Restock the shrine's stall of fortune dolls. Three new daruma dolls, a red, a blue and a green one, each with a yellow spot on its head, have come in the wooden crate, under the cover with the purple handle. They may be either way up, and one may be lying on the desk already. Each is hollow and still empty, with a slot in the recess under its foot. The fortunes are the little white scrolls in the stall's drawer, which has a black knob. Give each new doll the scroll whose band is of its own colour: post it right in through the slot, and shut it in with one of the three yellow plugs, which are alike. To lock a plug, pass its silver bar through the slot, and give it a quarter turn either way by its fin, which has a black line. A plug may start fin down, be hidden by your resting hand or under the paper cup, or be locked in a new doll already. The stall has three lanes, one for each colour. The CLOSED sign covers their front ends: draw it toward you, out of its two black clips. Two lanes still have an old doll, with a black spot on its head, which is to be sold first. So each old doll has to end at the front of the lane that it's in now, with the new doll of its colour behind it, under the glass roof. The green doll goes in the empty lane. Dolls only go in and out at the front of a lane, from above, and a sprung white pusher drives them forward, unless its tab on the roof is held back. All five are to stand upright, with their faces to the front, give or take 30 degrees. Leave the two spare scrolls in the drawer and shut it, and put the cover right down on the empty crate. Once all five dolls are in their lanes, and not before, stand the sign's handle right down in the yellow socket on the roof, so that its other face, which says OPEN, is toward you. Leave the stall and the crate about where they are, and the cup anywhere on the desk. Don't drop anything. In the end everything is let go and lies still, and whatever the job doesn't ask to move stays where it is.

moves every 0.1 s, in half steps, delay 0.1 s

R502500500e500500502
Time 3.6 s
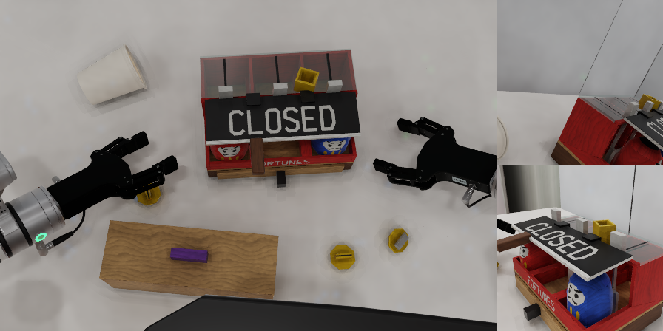C569 R547676325425545548554499584064e574608261 L469667319577526558563459434064e434609249

R506500501500500498500e500496504
R511502505497498494500e501494510
R515500507497498492500e503490516
R523500510497498492500e506486520
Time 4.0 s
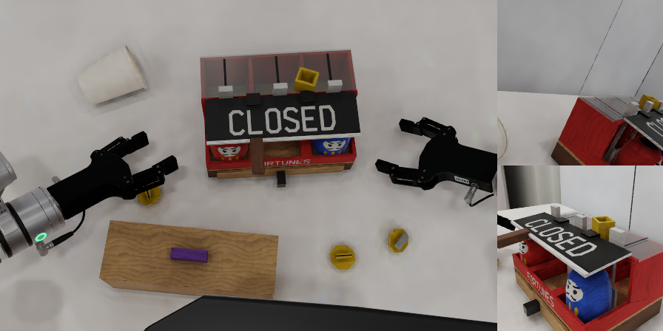C569 R549677326426548547554499584064e574607262 L469667319577526558563459434064e434609249

R525500508495496490500e508482523
R529498511495498488500e507478528
R527496510495498488500e503476530
R525494508493496489500e507472532
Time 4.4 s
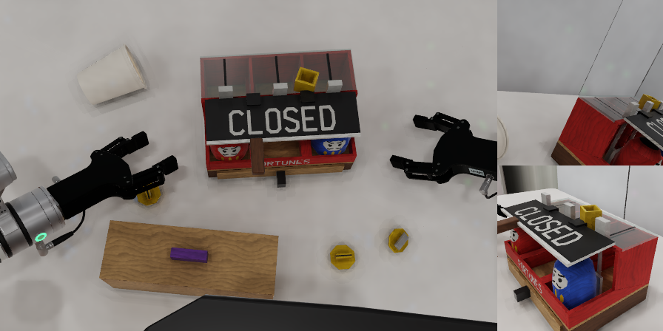C569 R554677327429555544552499585064e575603267 L469667319577526558563459434064e434609249

R525492508491494491500e509468533
R523486508491496491500e509464535
R521484506491496491500e501462536
R510480501489494493500e503458536
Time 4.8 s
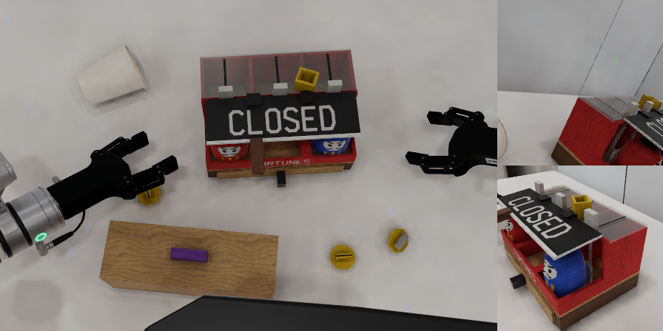C569 R558676327432562538550503586064e575596274 L469667319577526558563459434064e434609249

R504476500489494495500e503456536
R496472498490492497500e501454534
R489468493488490499500e503452532
R483464491488490501500e501450530
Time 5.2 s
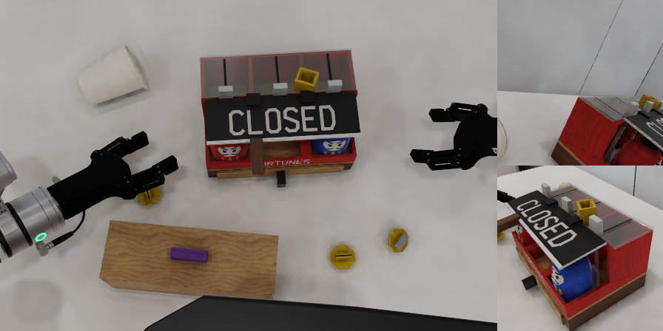C569 R557671326431566529546510588064e575587281 L469667319577526558563459434064e434609249

R475462488490488503500e499450528
R468458485490486503500e496450524
R466456481490484503500e494450523
R460454480491484507500e494452521
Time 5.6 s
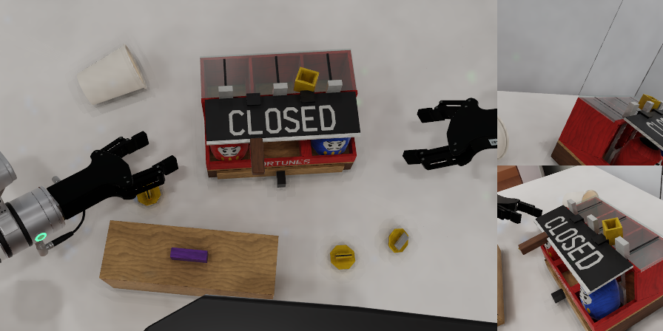C569 R550663322427566516537519591064e574577286 L469667319577526558563459434064e434609249

R460456478493484507500e495454516
R462456475494482505500e493454515
R464456475494482505500e493456513
R466458477494484505500e495462509
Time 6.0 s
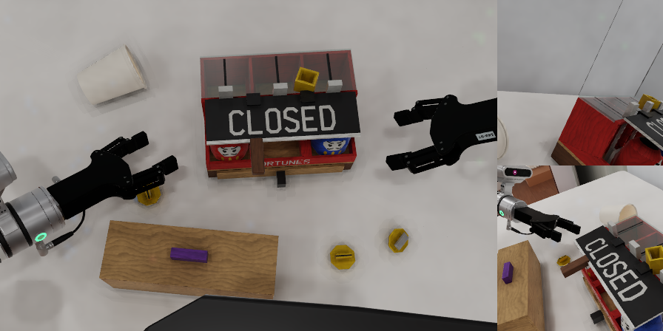C569 R541654316422563503524526593064e573569289 L469667319577526558563459434064e434609249

R470464479496486504500e495466507
R474468482498486504500e496472504
R482474484498488502500e498478504
R487480489498492502500e498484502
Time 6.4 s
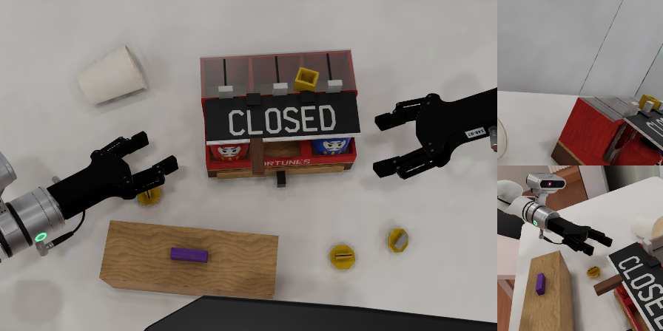C569 R535648312420560494515529595064e572563291 L469667319577526558563459434064e434609249

R491488495e500492502
R498494498e500496500
hold
hold
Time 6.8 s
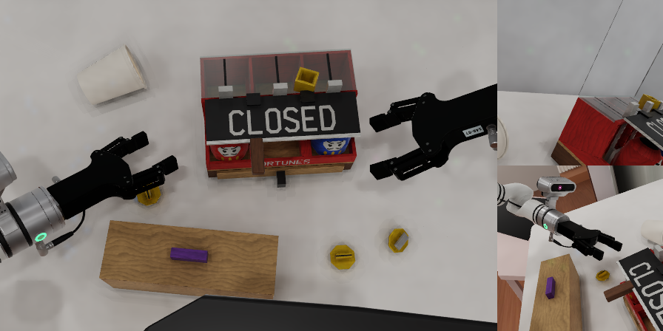C569 R534646311420560492513529595064e572561291 L469667319577526558563459434064e434609249

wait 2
R498500502e500498500
R497502508502502498500e496492502
R493506517501506492500e490480503
R488508521501508490500e484468503
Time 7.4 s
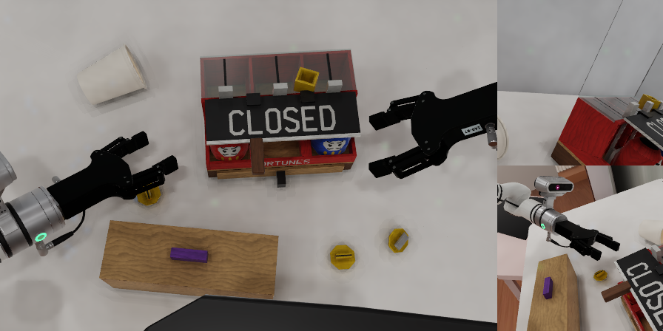C569 R534647312421562494516529594064e571559291 L469667319577526558563459434064e434609249

R482508522503508488500e480460504
R477508516501508486500e476452502
R471506509501506484500e472444501
R464504499500502482500e470438497
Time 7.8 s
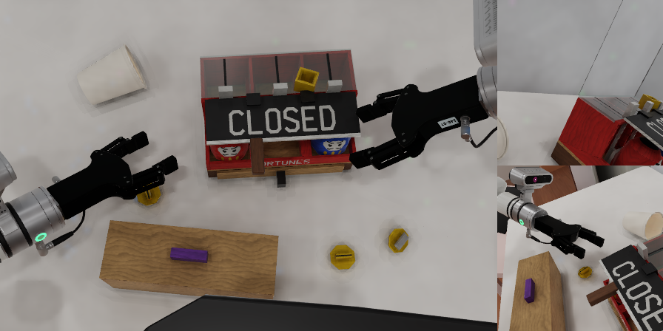C569 R529649315428569499524527593064e566550291 L469667319577526558563459434064e434609249

R456500484500498482500e469434493
R451496470502494482500e469432487
R450494456504488482500e470432483
R449490446506482481500e470434479
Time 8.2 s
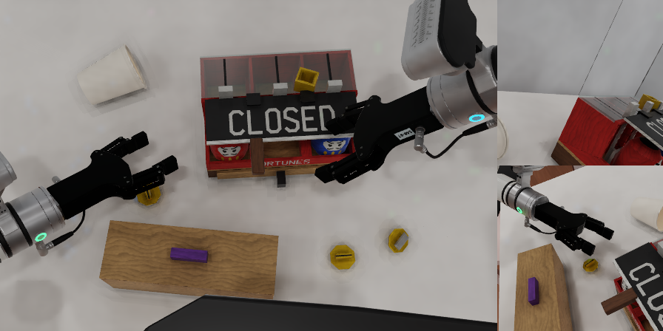C569 R518649308437578496523523594064e560537289 L469667319577526558563459434064e434609249

R452486440506478481500e472436474
R456482436509476483500e475438472
R464480437512472483500e477442470
R472480440515472485500e481448468
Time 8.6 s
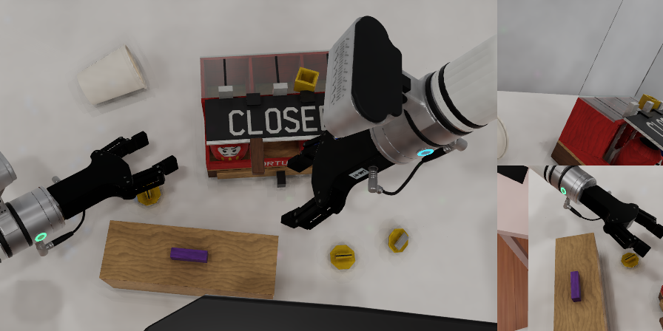C569 R509646294448585490509516598064e555525284 L469667319577526558563459434064e434609249

R477480448517472488500e483454469
R484482455515474491500e488462473
R487484467513478491500e492470477
R492488479511484493500e494478482
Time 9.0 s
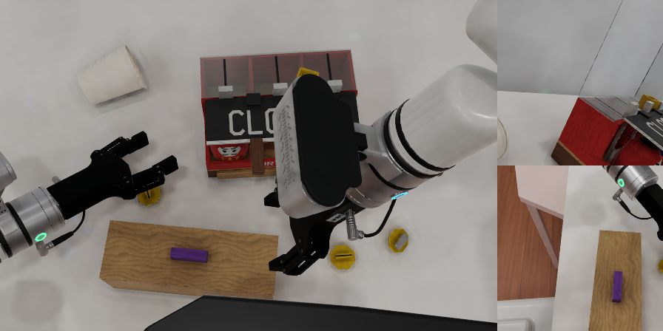C569 R505643283457590490492507599064e552517279 L469667319577526558563459434064e434609249

R497492490510490497500e497486488
R498496498e497494494
hold
hold
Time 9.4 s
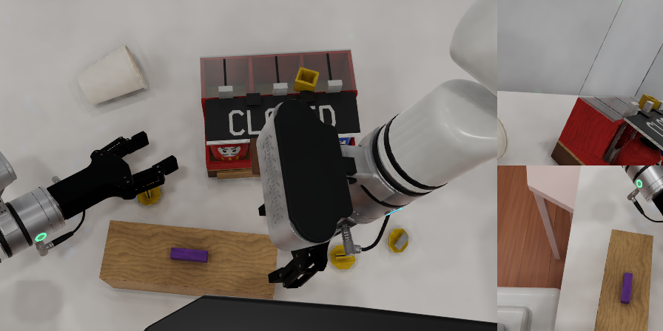C569 R505642282458591492487503599064e551515277 L469667319577526558563459434064e434609249

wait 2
R496504502e500504504
R488512505502500502500e501514512
R479526508504500502500e504528522
R471536511506502501500e509540529
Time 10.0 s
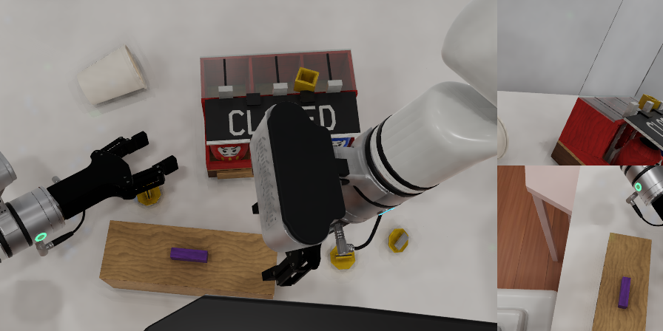C569 R501643283457590494487501599064e552518279 L469667319577526558563459434064e434609249

R469544513508504501500e511552535
R467548511506510501500e516562539
R469548509504512500500e519572536
R472544507504510500500e521576532
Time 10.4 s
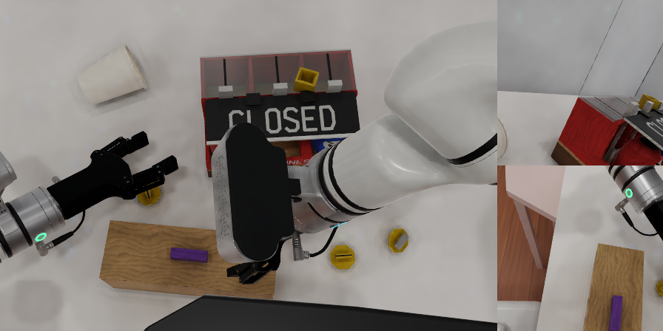C569 R492651286455589501489493599064e555530286 L469667319577526558563459434064e434609249

R478540500496522498500e525580530
R486538497496518496500e526580524
R495534494493518493500e526576516
R501526490491518493500e525568510
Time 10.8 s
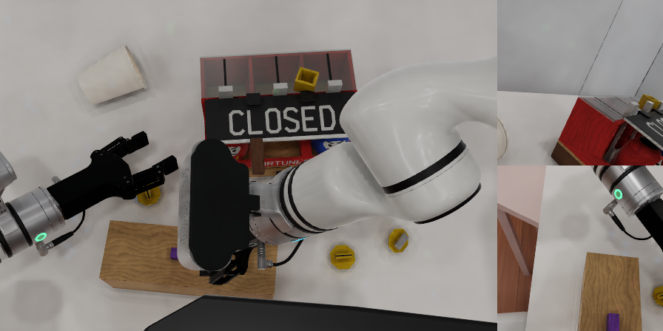C569 R486657286456590505501495600064e560544291 L469667319577526558563459434064e434609249

R505522488491516493500e521558506
R507516489491510495500e516544503
R505512491494506497500e510526501
R504506498e504512500
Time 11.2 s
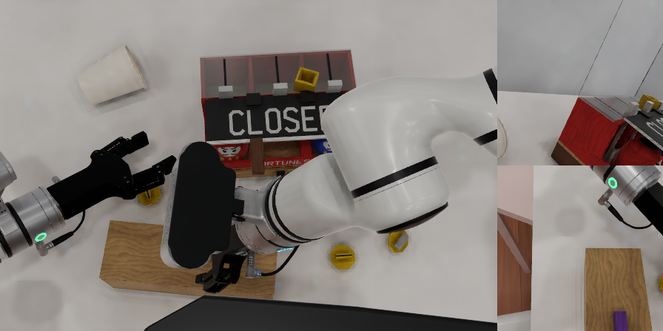C569 R487660284460591504509500600064e563553292 L469667319577526558563459434064e434609249

hold
hold
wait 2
R492506501
R482512500
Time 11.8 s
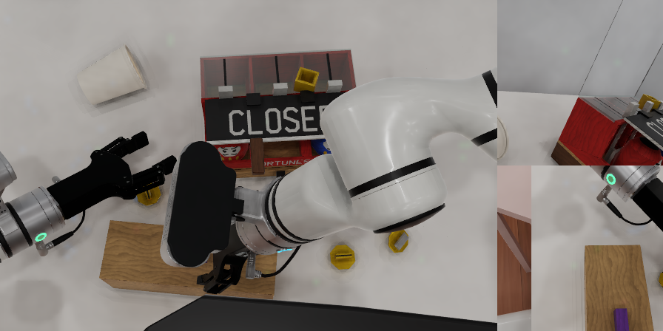C569 R487660285460591504510500600064e563555292 L469667319577526558563459434064e434609249

R474520498
R470526499
R476530498
R484530495
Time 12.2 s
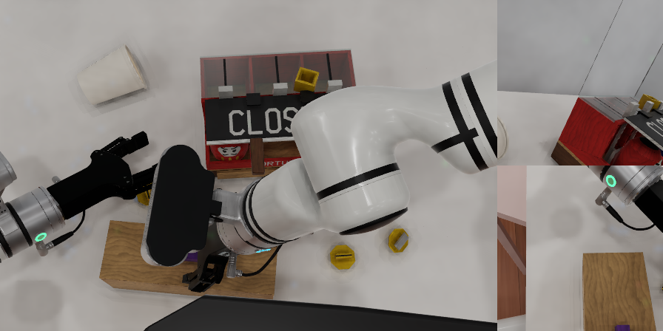C569 R481665285460591504510500599064e559559292 L469667319577526558563459434064e434609249

R490522497
R492514497
R496506498500500502460
R500502498500500500460
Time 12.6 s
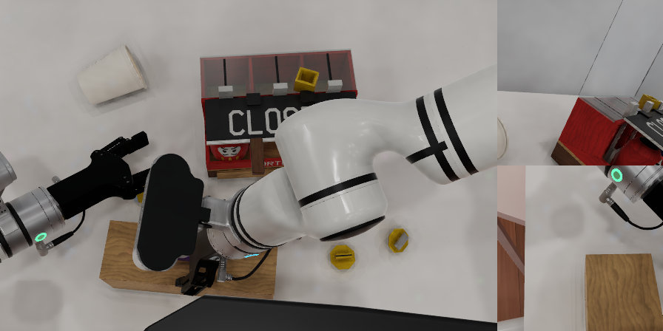C569 R480668285459591504510500599051e556562291 L469667319577526558563459434064e434609249

R502500498500500500460
R500500500500500500468
R500500500500500500480
R500500500500500500489
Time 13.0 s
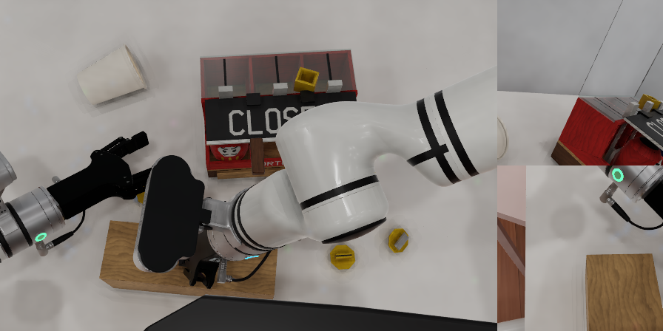C569 R480668285459591504510500599012e557562291 L469667319577526558563459434064e434609249

R500500500500500500489
R500500500500500500489
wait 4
R500488500
R500478500
R498456502
R500438502
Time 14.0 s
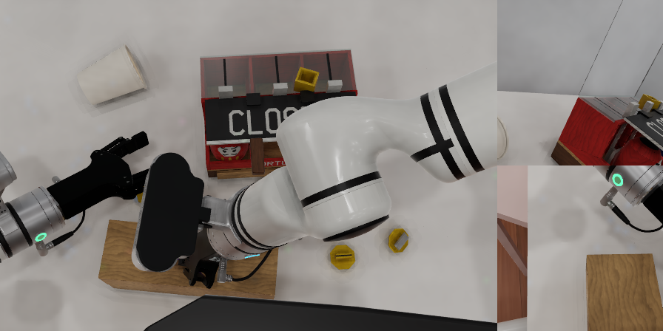C569 R480664284460591503510501599012e557558291 L469667319577526558563459434064e434609249

R503432506
R507436507
R553460511502504500490
R598482513502508500490
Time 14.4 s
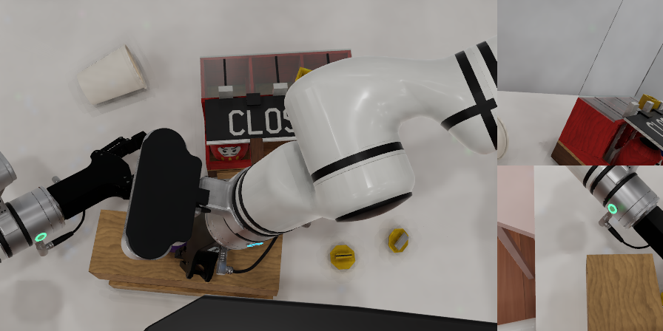C569 R483652284459591504510501599012e564550291 L469667319577526558563459434064e434609249

R624496519500512500490
R620494519500512502490
R624498519502512500490
R622496517502512500490
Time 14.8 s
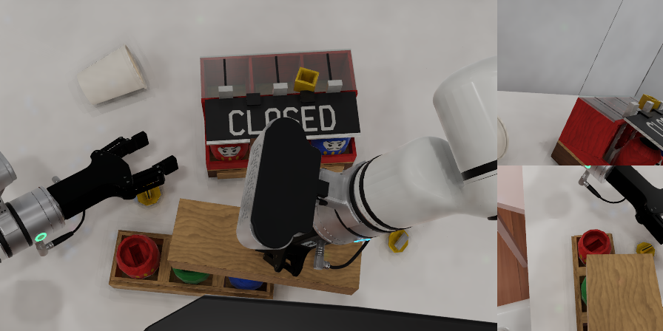C569 R509652286460591507517500599012e585544286 L469667319577526558563459434064e434609249

R620490515500512500490
R612484516500512502490
R578452515500512502490
R549424514500512500490
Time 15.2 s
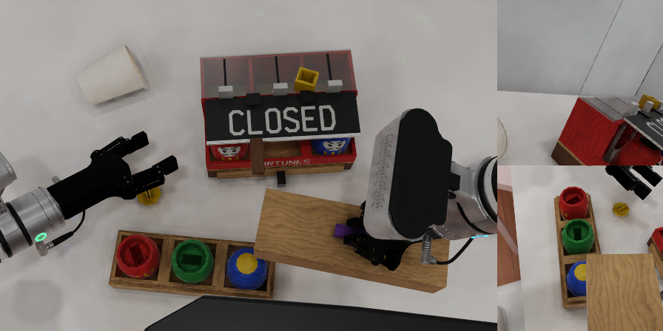C569 R531649287461592508522501597012e601534274 L469667319577526558563459434064e434609249

R570430522502520502490
R615454526502530500490
R632476534498536498490
R626486541498538498490
